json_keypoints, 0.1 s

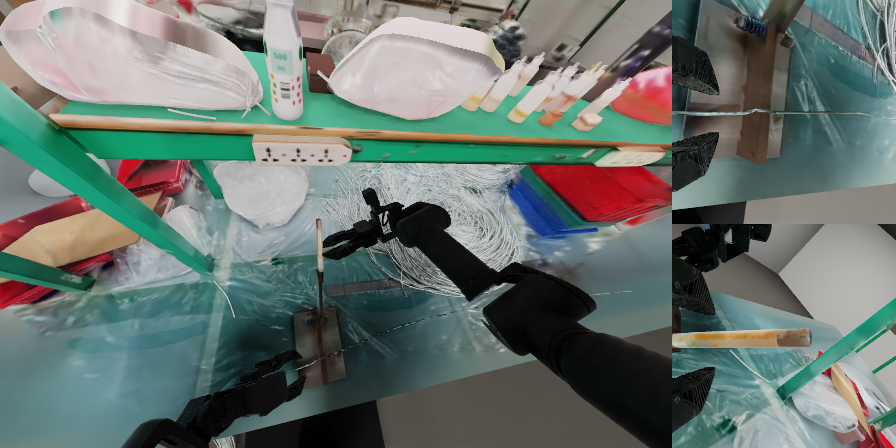R 389 -35 205, -22 93 -28, 79 0 -62, 54. L 107 46 63, 10 -66 -74, -99 -15 0, 39. Camera 158 34 728, 52 -20 -83, -15 -98 14
{"right": {"points": [415.9, -146.8, 238.9, 360.4, -34.9, 227.5, 418.2, -35.0, 182.0]}, "left": {"points": [94.5, 125.1, 152.3, 77.8, 41.5, 62.9, 136.0, 50.5, 63.1]}}

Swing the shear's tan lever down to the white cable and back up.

{"right": {"points": [412.8, -141.2, 236.9, 356.9, -29.4, 225.3, 414.5, -29.4, 179.8]}, "left": {"points": [95.0, 121.1, 149.0, 78.5, 37.5, 59.6, 136.1, 46.3, 59.8]}}
